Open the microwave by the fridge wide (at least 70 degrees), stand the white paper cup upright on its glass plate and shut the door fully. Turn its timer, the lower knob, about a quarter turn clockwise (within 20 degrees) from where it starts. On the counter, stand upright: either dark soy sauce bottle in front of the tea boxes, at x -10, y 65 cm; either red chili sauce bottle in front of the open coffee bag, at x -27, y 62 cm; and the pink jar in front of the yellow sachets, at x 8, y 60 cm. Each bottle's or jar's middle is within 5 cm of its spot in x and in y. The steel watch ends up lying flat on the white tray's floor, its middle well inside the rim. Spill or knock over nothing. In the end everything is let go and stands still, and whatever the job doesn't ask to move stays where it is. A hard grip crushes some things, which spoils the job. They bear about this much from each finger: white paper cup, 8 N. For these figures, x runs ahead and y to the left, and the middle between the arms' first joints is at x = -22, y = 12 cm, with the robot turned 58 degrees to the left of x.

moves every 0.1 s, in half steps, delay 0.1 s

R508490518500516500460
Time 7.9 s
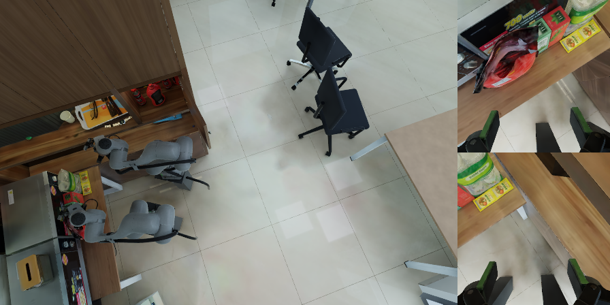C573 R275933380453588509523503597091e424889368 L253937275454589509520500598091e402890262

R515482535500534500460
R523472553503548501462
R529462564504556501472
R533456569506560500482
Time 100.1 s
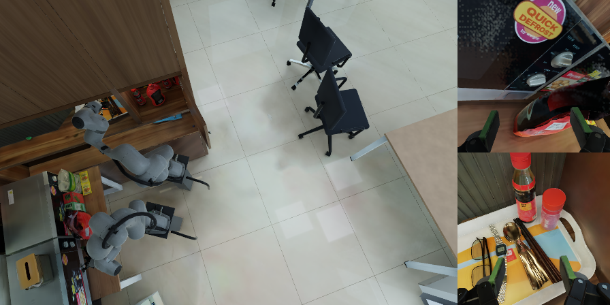C573 R286883456494567574600500509073e380876337 L239986216411534529499434575091e333865254

hold
hold
L499498496
L499498496
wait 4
R504504507500502500500e501498504
R514518525503508501500e510492518
R527538550503516501500e519482538
R539562576506524500500e526474561
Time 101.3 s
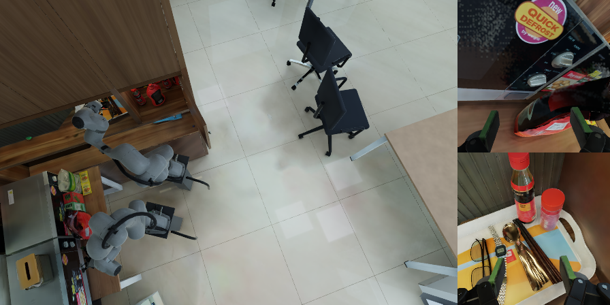C573 R287883458496566575600500505073e380875339 L239986216411535529499434575091e333865254

R539586590506526500500e529468577
R532602593510524499500e527468586
R519604584511518501500e522472583
R507592567513512500500e516478570
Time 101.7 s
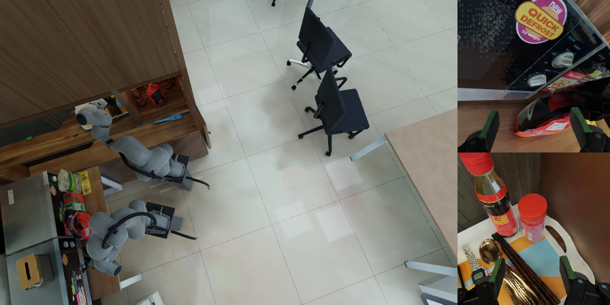C573 R293896471508564577600499490073e383871349 L239986216411535529499434575091e333865254

R500568544511506501500e511486549
R498538521507500502500e510494524
R498516507
hold
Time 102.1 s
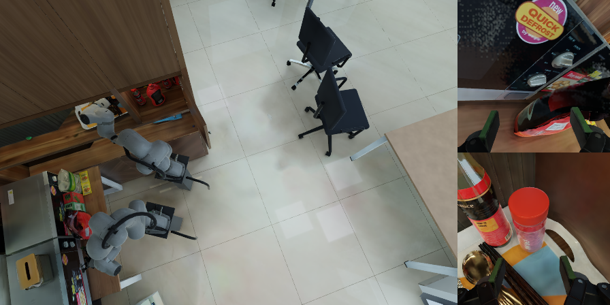C573 R293904477512562578599499486073e383868356 L239986216411535529499434575091e333865254

hold
hold
R504500501
R506502498
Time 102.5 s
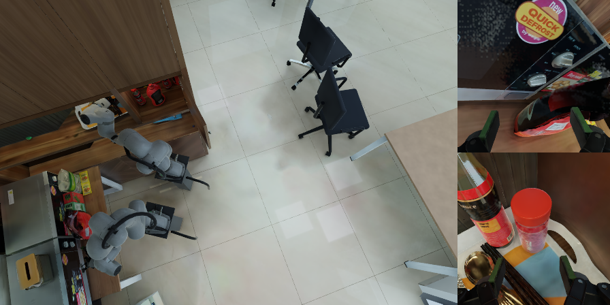C573 R293904477510561579599500487073e384868356 L239986216411535529499434575091e333865254

R505502496
R503500497
hold
hold
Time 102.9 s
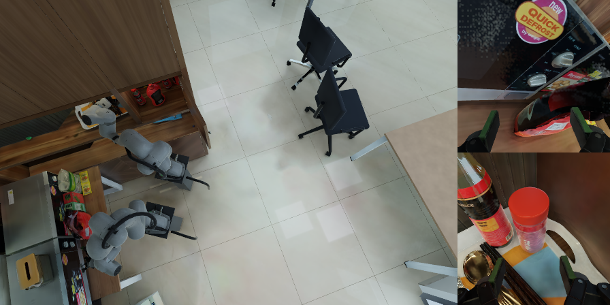C573 R294904477509560579599500488073e385869356 L239986216411535529499434575091e333865254

hold
hold
hold
R502500525500502500484
R503500549500502500484
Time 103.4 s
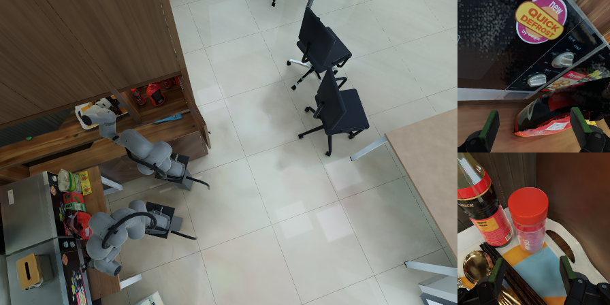C573 R294904477509560579599500488071e385869356 L239986216411535529499434575091e333865254

R504500570500502500486
R503498583
R502496584
R498492578
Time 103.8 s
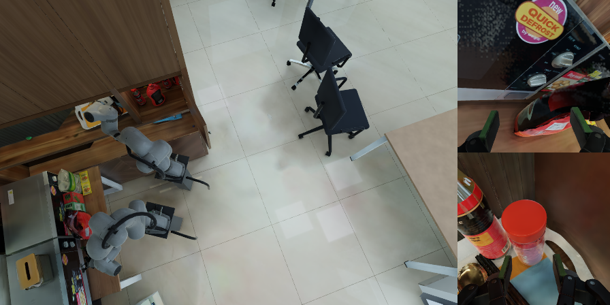C573 R296905485509560580599502487057e383867358 L239986216411535529499434575091e333865254

R494490567
R493490557
R494490542498498494500
R495490529498498494500
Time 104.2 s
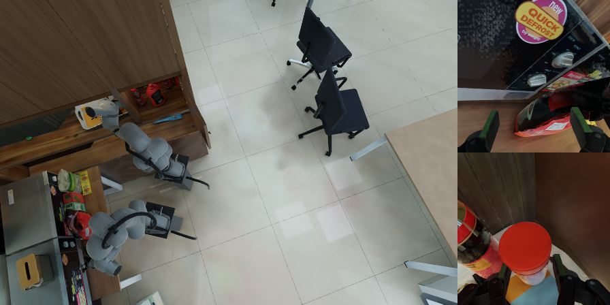C573 R296905492509560579599502487057e380866362 L239986216411535529499434575091e333865254

R496488520500498494500
R497488516500498494500
R497488516500498494460
R496490514498498494460
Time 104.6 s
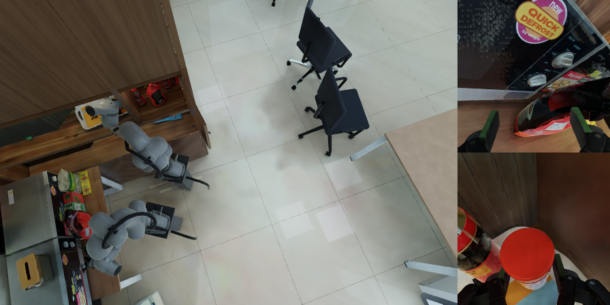C573 R296905493509560579599502487055e379866363 L239986216411535529499434575091e333865254

R496492514499498496460
R497496509499500496460
R497496503499500498460
R496494499500500500460
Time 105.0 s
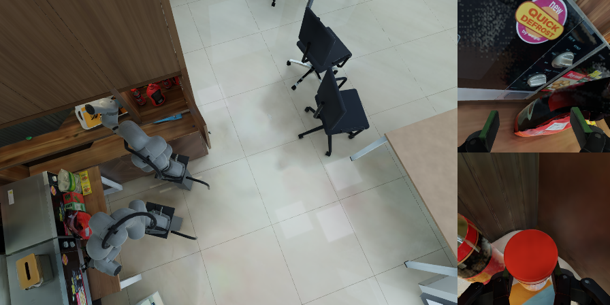C573 R296904495510560579599500487049e378865364 L239986216411535529499434575091e333865254

R498494494
R500496494
R503500495
R504502494
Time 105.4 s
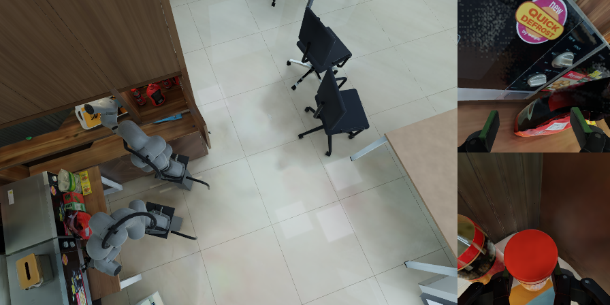C573 R295903495510560580599500488049e377865364 L239986216411535529499434575091e333865254

R504492486
R503482476
R502470468
R506464460
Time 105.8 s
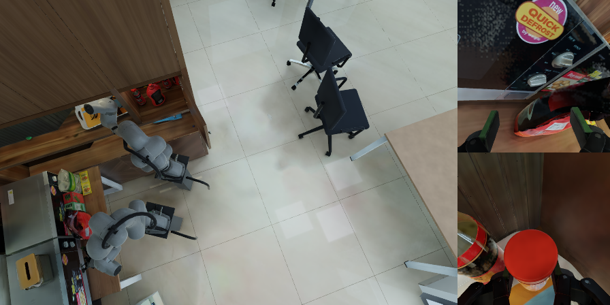C573 R294902494509560579599500488049e378865363 L239986216411535529499434575091e333865254

R507462458
R507464458
R507476468
R506488479
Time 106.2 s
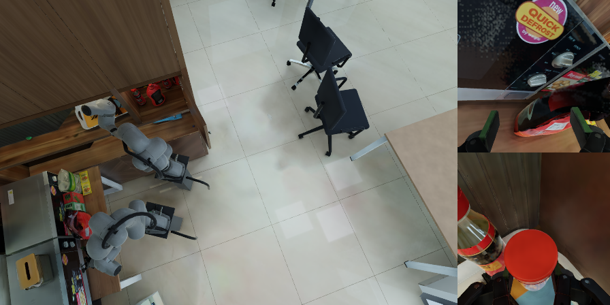C573 R294897489509560580599500488049e379866361 L239986216411535529499434575091e333865254

R506496487
R506502492
R504502492
R503500495
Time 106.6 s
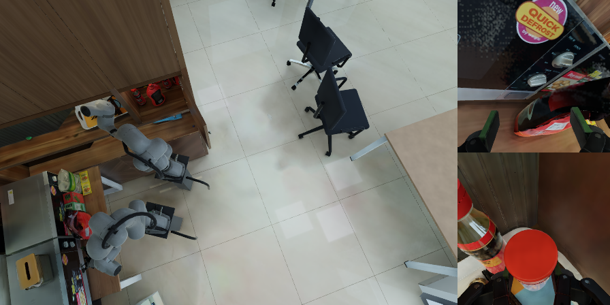C573 R294896488510560579599499488049e380866360 L239986216411535529499434575091e333865254

hold
hold
hold
hold
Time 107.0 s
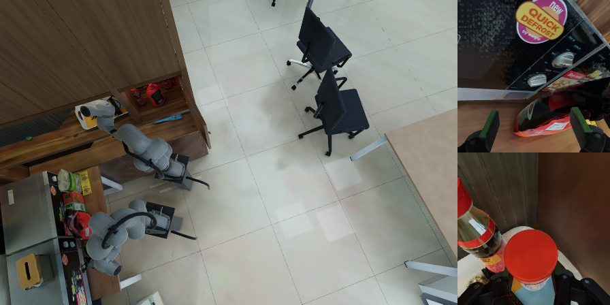C573 R295896487510560579599500487049e381866360 L239986216411535529499434575091e333865254

hold
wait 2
R487494473
R477488447
R467480422
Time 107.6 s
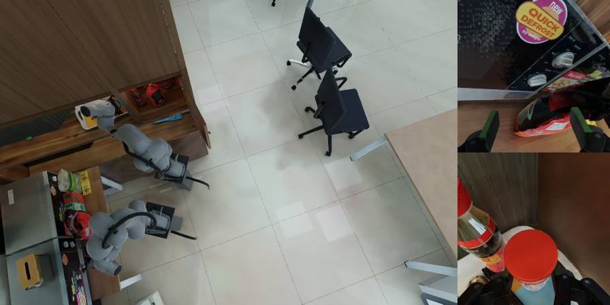C573 R294896485510561579599499488049e381867360 L239986216411535529499434575091e333865254

R471480429
R470480426
R472484425
R467486418
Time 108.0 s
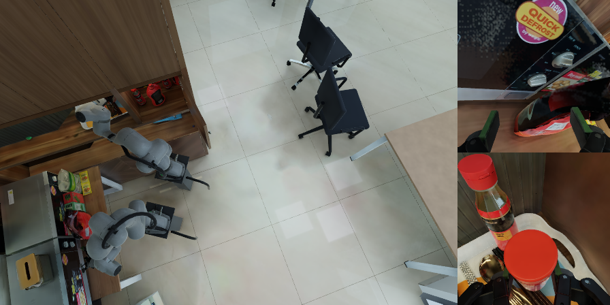C573 R290893475509561579599498490049e383868358 L239986216411535529499434575091e333865254

R472488433
R470490432503502503490
R469492430
R465494419
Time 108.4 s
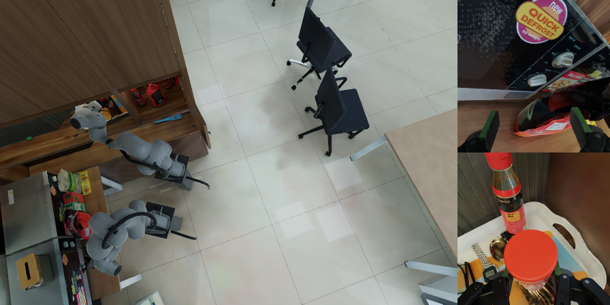C573 R285892463509561579600498491049e384869356 L239986216411535529499434575091e333865254

R472494433501504504490
R471494429501504504490
R470496428501504504490
R466498421503504503490
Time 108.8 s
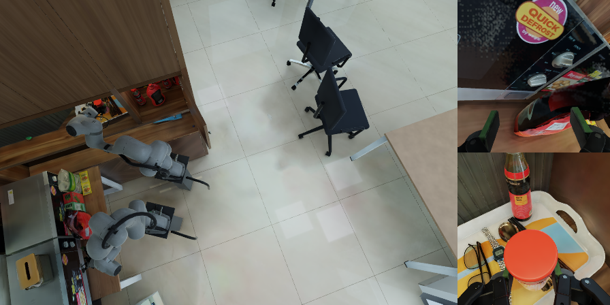C573 R280891451508561579600498492049e385869354 L239986216411535529499434575091e333865254

R471498436503504503490
R470500432503504503490
R469502430501504504490
R464504419502504506490
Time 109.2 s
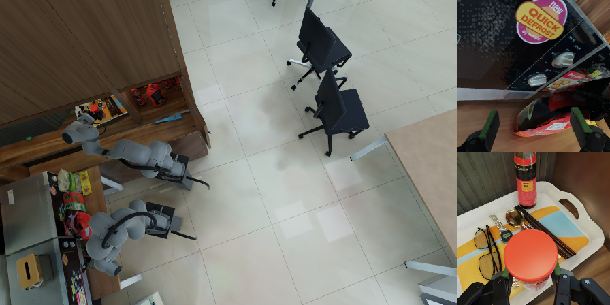C573 R276892440507561579600498493049e385869353 L239986216411535529499434575091e333865254

R468502434502504506490
R466504433501504504490
R465508431
R458510423
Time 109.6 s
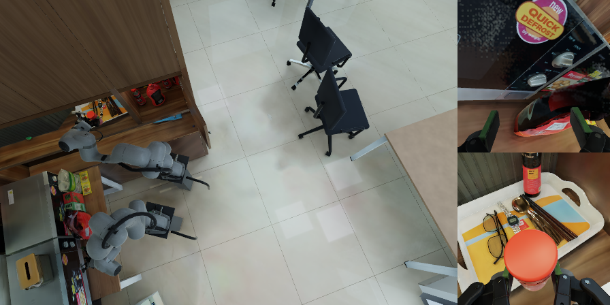C573 R273892429506561579600498494049e385870352 L239986216411535529499434575091e333865254

R461510439
R458512436501502504490
R456516434
R453520425501502504490
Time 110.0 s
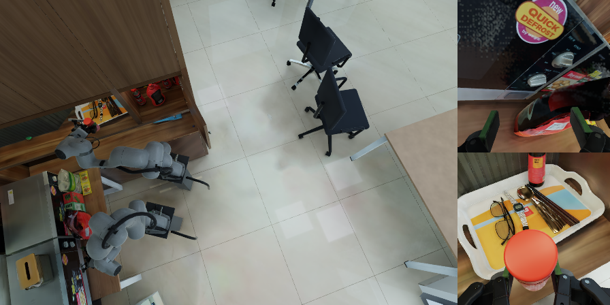C573 R268894418505560580600498495049e383869352 L239986216411535529499434575091e333865254

R461518437
R458522436499502504490
R456526436499500504490
R452530429
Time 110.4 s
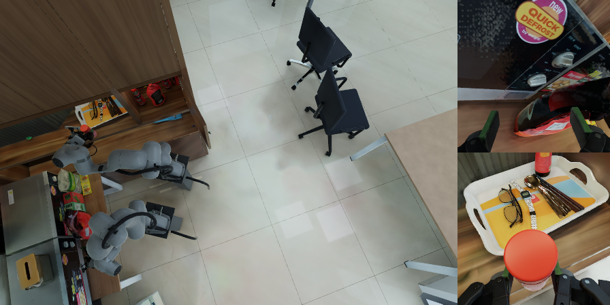C573 R264897407503560580600498498049e380869352 L239986216411535529499434575091e333865254

R458526442499500503490
R456536443499500503490
R454544443499498504490
R451552438499496504490
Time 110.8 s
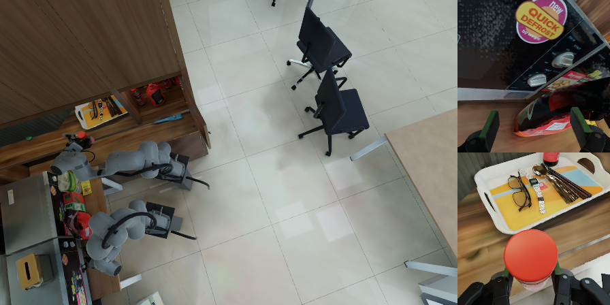C573 R259901398500560580600498501049e377868353 L239986216411535529499434575091e333865254

R457544451
R454552456499496504490
R452560461499494504490
R447570458499490504490
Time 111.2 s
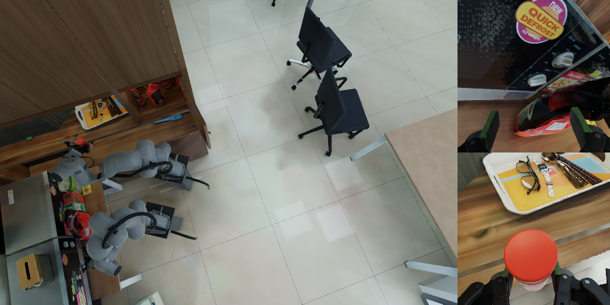C573 R255908390498560580600497505049e374867354 L239986216411535529499434575091e333865254

R452560469500492506490
R454568473502492506490
R452574475502490508490
R447582473504488507490
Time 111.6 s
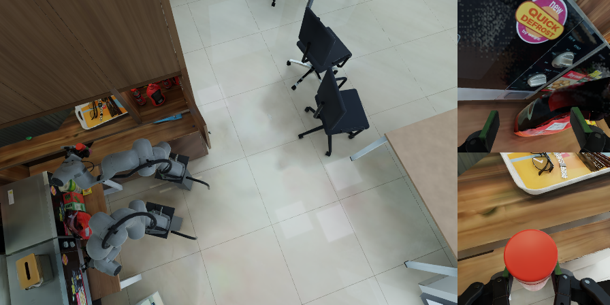C573 R250917383494562578599497510049e370866355 L239986216411535529499434575091e333865254

R456568481504490507490
R456572481504490507490
R453576479504488507490
R448584477504488507490
